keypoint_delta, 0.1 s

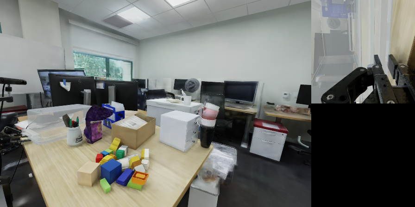R -652 328 608, 61 19 77, -5 98 -20, 19. Camera 351, 1 18 98, 100 -4 0

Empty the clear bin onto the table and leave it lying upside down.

R500499498498521497499484504
